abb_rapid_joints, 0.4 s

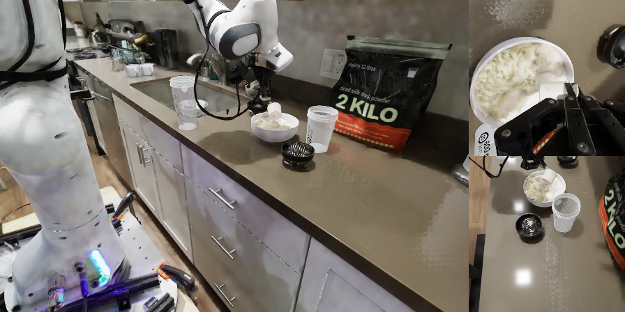R joints -4 6 11 -128 24 158 30, 629 91 132, 38 22 -90, 58 70 42, 3. Camera -2 -502 415, 55 66 -51, 77 -64 0
MoveAbsJ [-4.1,6.1,11.4,-128.1,23.7,157.5,29.8], vmax, fine, tool0;
g_MoveTo 3.5;

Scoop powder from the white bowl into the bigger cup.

MoveAbsJ [-6.1,-0.5,10.8,-133.3,22.8,155.3,28.8], vmax, fine, tool0;
g_MoveTo 0.2;
